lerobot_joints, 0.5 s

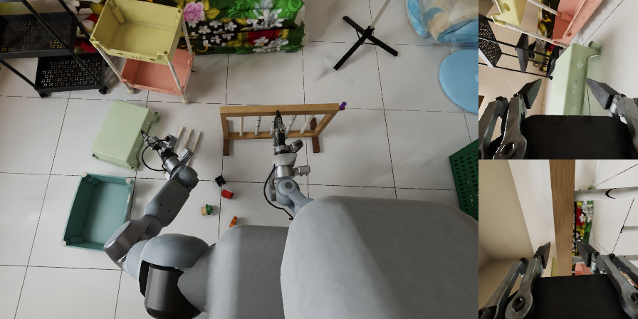R joints -66 78 -13 86 105 34 -19, 516 -7 292, 99 14 1, 1 0 -100, 54. L joints 61 -54 7 -64 -11 28 -55, 474 536 134, 69 69 -23, 6 -37 -93, 84. Camera 75 114 1201, 28 1 -96, 6 -100 0
{"right_j1.pos": -66.2, "right_j2.pos": 78.0, "right_j3.pos": -13.4, "right_j4.pos": 86.3, "right_j5.pos": 105.2, "right_j6.pos": 33.6, "right_j7.pos": -18.9, "right_grip.pos": 53, "left_j1.pos": 60.6, "left_j2.pos": -54.5, "left_j3.pos": 7.5, "left_j4.pos": -64.3, "left_j5.pos": -11.2, "left_j6.pos": 28.1, "left_j7.pos": -54.6, "left_grip.pos": 83}

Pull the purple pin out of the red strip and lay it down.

{"right_j1.pos": -69.5, "right_j2.pos": 74.3, "right_j3.pos": -12.9, "right_j4.pos": 89.4, "right_j5.pos": 101.8, "right_j6.pos": 32.6, "right_j7.pos": -18.5, "right_grip.pos": 39, "left_j1.pos": 66.7, "left_j2.pos": -51.3, "left_j3.pos": 11.2, "left_j4.pos": -73.0, "left_j5.pos": -4.8, "left_j6.pos": 24.1, "left_j7.pos": -60.4, "left_grip.pos": 34}
